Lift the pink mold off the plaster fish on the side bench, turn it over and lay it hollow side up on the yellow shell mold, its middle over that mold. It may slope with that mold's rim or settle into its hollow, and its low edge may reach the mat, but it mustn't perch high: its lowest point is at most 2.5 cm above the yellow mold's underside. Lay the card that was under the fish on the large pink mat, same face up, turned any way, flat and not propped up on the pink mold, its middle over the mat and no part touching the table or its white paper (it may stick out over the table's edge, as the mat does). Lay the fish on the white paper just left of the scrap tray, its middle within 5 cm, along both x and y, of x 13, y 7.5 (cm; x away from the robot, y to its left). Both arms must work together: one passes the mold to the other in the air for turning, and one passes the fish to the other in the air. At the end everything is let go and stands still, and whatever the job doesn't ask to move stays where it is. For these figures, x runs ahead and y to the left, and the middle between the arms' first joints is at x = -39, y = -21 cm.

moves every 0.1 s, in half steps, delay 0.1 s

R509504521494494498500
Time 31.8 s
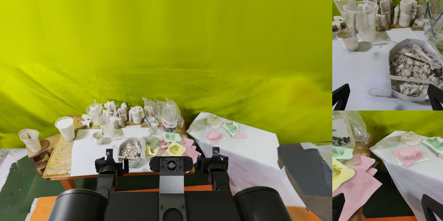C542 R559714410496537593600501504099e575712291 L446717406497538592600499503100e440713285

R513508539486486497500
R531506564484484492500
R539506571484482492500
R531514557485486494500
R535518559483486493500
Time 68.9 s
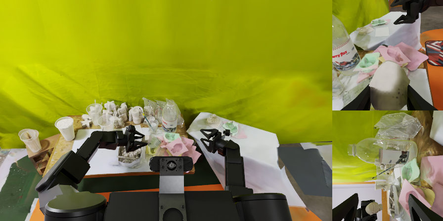C542 R552706436429516568516599493064e582706326 L481706424591531528525513404042e403674347

R545502522487514489494 L435518502485488522490
R538496517491512490500 L445512502489490517490
R538494517493512491493 L439514502490490520490
R541500520489514489493 L437520501486490525490
R536496518492510493500 L448512501491492518490
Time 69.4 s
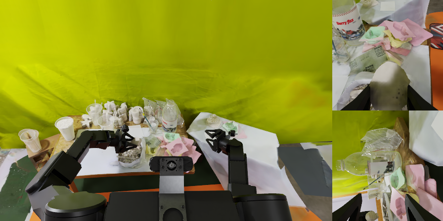C542 R561711440439531573521595477050e585704328 L466712423580553530531506405042e397671344

R540496520493510491494 L438510506491490518490e484486492
R546508520485514490494 L433516506487490523490
R537510516488510491500 L445508509490490515490
R538508519490510492494 L431512512488486519490
R542518519485514490494 L422522508486486525490
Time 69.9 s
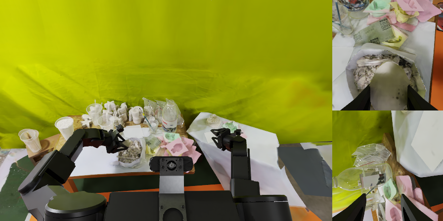C542 R569712443447541575524591467042e587702332 L455715423568567529536503407042e394668343

R535512516488512491500 L438520506488488519490
R532512521487510490491 L440526506486486520490
R537524525481514488491 L438536506483486526490
R536532535481516488482 L438544506483484528490
R528532537483514489488 L445542504483486526490
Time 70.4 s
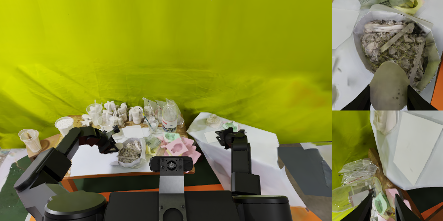C542 R577718449461555574525584451023e588698338 L441723423549584525545501411042e392665344

R517532528486508492494 L461534502486490518490
R508528523489506496485 L473526504490490513490
R505528519489506496485 L483522506492492510490
R499522519491504496495 L490520505493494508490
R498516516495504496500 L490516505495494507490
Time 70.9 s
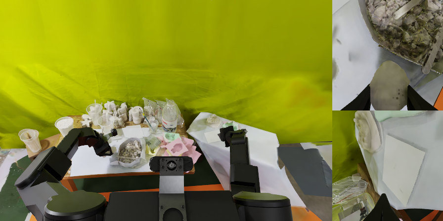C542 R581724454468563571525577442000e588694345 L434729423536591520550499413042e393664345

R497514514495504496500 L488512504495496507490
R491516512494502498500 L489514502495496507490
R490512515 L490514505495496507490
R490510515496500499500 L491514505495496507490
R492512510494502498500 L491512505496496505490
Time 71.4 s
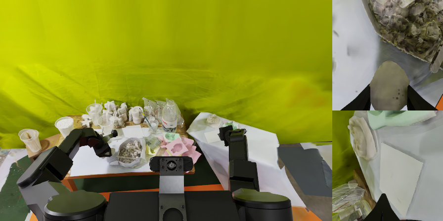C542 R583727457472566570524575439000e587692348 L433732423532593518552499415042e394664346

R489506506 L493506506
R488502504 L494504504
R490500505 L494502504
R490500503 L496502505
R490498505 L496502505
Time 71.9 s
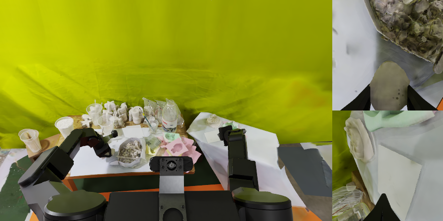C542 R582728457473567569524574437000e587692349 L432732423531594518553499415042e394664346

R492498503 L497502503
R495498502
hold
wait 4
R496514511 L497516501
R489526522 L495530502501502503490
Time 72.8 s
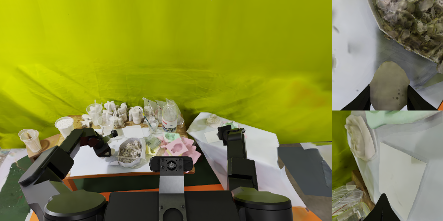C542 R582728458473567570525575438000e586691351 L431733424530594518553500415042e395664347

R482542525 L496532500
R480550522 L499524497
R488550508 L498514499
R497544497 L499508497
R500528494 L499506497498500499533
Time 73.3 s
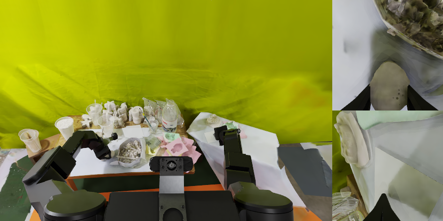C542 R579736463473567570526575439000e584687356 L431738424529594518553500415042e397665348

R500520496 L501506496498500499533
R495518485 L501504498500500500524
R491518473 L501502498500500500505
R480514462 L496482494
R475516454 L491462490
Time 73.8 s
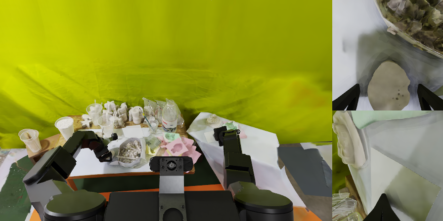C542 R578736462474567570525574438000e583689354 L430739423527595516553500415074e396665348

R471514454 L488434491
R470514456 L474422490
R477514465 L479436494
R480514464 L484434496505502498500
R479514460 L488424493
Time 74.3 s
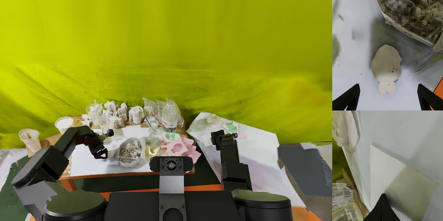C542 R573736456473566570526575439000e581695347 L427727420528595515553498415074e391661344

R481516460 L482432497507500498500
R486514471 L484458502506500500500
R491514475 L496484499
R493500480 L502490501
R496488483 L504490501
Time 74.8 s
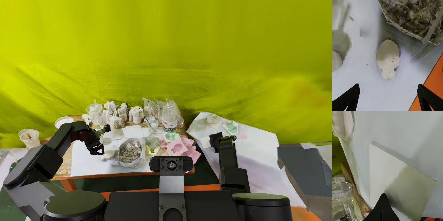C542 R570736451473567569526575438000e580699343 L425719420528595517553500415074e388658342

R499464480502498501514 L504488501
R502442479506498500506 L502488501
R508448458511498500512 L502492501
R510464437514496501506 L499494502
R513486423512498503507 L496496500
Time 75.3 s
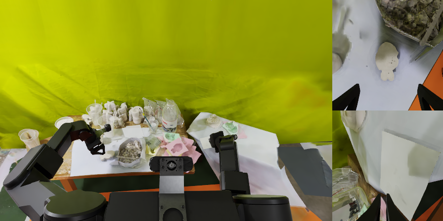C542 R568728444469564570526577441011e580702336 L426718420528594517552500415074e388658342

R522488423511498504513e503534415 L496496500
R523474436514498503512 L497498501
R521474446513502501507 L500498500
R512482453510500502500
R504494480507500503500
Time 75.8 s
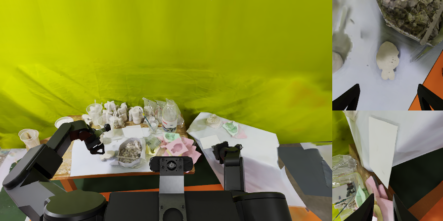C542 R570728430467560573525580446023e580708321 L425718420529594517552500415074e387658342

R499504502
R494510510
R492516510
R491510512501500503500
R493508512
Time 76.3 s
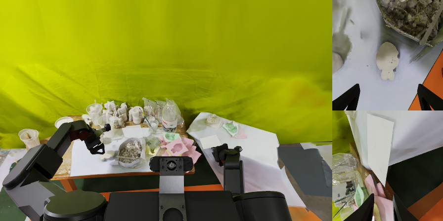C542 R569729430467558575525582448023e579709319 L425718420529594517552500415074e387658342

R494510510
R492510510
R493506506
R495502502
hold
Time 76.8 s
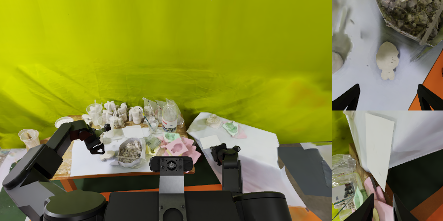C542 R568731432467557575524582448023e578709321 L425718420529594517552500415074e387658342

hold
hold
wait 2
R494508509502498501500
R491518518
R487528523
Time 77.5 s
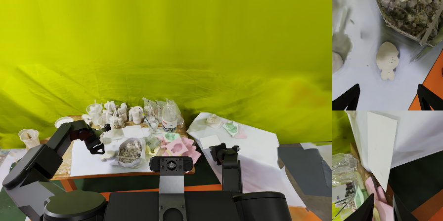C542 R568732433466556576524583450023e578709321 L425718420529594517552500415074e387658342

R482528523
R484524519
R489518517
R492512516
R492506514
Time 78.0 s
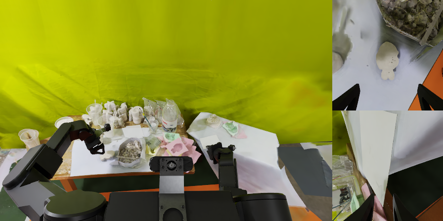C542 R565736438466556575524583449023e576708326 L425718420529594517552500415074e387658342

R493506512
R493506512
R493506512
R494504509
R495504507
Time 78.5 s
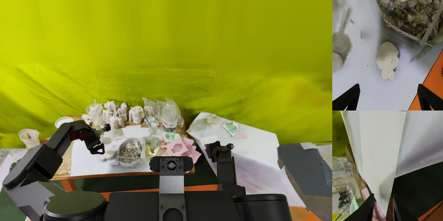C542 R563738441465556575524583449023e575707329 L425718420529594517552500415074e387658342

R498504506
R498502506
hold
hold
hold
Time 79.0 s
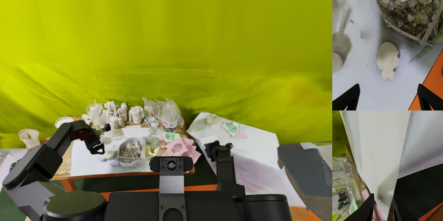C542 R563738442465556575524583449023e575706330 L425718420529594517552500415074e387658342

hold
R500498500502500501492
R500496500502500501492
R501494498502502501488
R501490498504502501494
R501484498509500506494
R498480499512500507495
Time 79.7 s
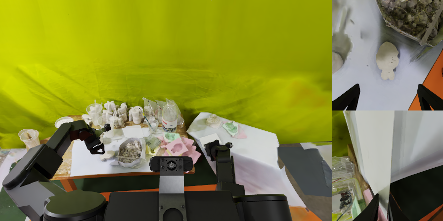C542 R562736443464553577523585453009e575707329 L425718420529594517552500415074e387658342

R503478499516502508491
R502480494519502512494
R507486488519502512500
R510484485521502512500
R505488472515494510500
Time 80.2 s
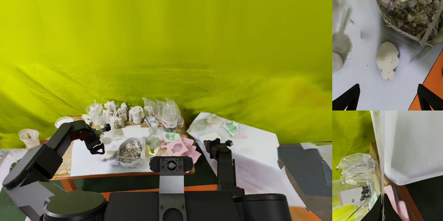C542 R561728444460534585515594470001e574708326 L425718420529594517552500415074e387658342

R500500457508486507500
R497508437506478507500
R498500428510472506500
R508494426513470505500
R509496426511470504500
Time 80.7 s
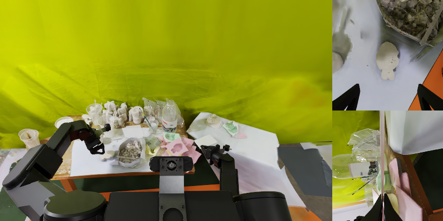C542 R555727431438521575510598481001e576710318 L425718420529594517552500415074e387658342

R504500429511470504500
R499502431511472504500
R505508455504484501499
R506520462502484501499
R502520462506478502500
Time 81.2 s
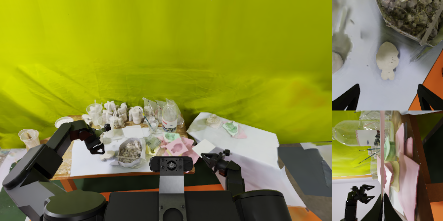C542 R552725418421510561507600493001e581710312 L425718420529594517552500415074e387658342

R508532464503480503500
R510532474501486503500
R509532482499490502500
R509522488500490500500
R511516494500492500499
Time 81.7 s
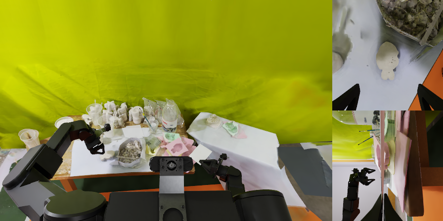C542 R550731412414505550504600496001e583709312 L425718420529594517552500415074e387658342

R515512495502492501499
R514516492502492501500e535486514
R512518492500494500499e538484513
R514518491498494493500
R514508497
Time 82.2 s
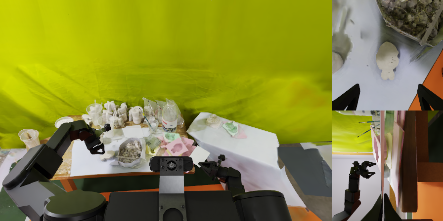C542 R549734410410502544502600499001e586708316 L425718420529594517552500415074e387658342

R511500500
R513498501
R513498501
R511498500
R511498500
R506498500
hold
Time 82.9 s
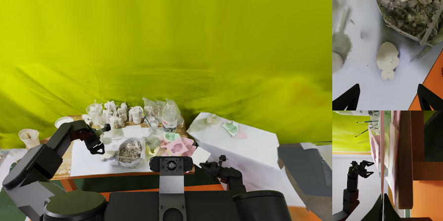C542 R551735410410504544503600498001e587707316 L425718420529594517552500415074e387658342

hold
hold
R493504506500494500500
R487510512500490500500
R483516521499490502500
R480524518497492501499e504484549
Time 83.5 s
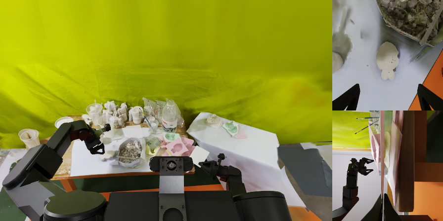C542 R549734412408503539504600501001e588706319 L425718420529594517552500415074e387658342

R481524510495496502500e509486532
R490524498494496498500
R505516498496502499522
R504508500496502499522
R500504500498500499516
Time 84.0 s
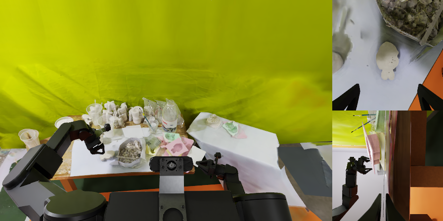C542 R546737414407503537503600499020e588704326 L425718420529594517552500415074e387658342

hold
hold
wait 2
R510504495
R521504491
R540496486499506497507
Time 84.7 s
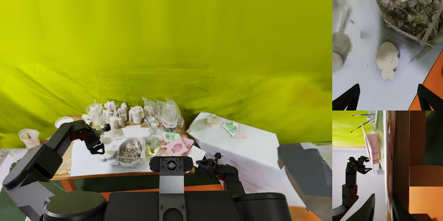C542 R547737413407503536503600499021e590703323 L425718420529594517552500415074e387658342

R551490479497510497507e548492461
R552470471497518492526e558494424
R546462464494520483522
R529440464500522485534
R526428472501524486522
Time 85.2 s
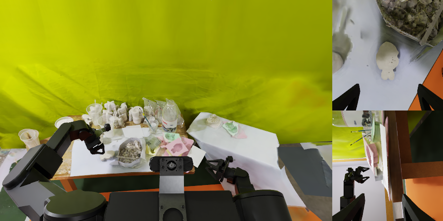C542 R560735410415514550510599490052e599702313 L425718420529594517552500415074e387658342

R516442481506512491513
R504462489508500497500
R497488497
R496492499
R497492497
